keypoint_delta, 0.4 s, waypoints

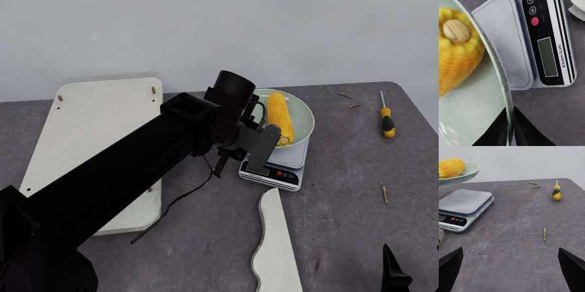R 308 466 189, -2 21 98, 100 3 1, 88. L 59 475 437, 39 76 52, -45 65 -61, 6. Camera 605, 0 75 66, 100 0 0

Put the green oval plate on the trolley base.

R500500500 L502494499505492508500499501
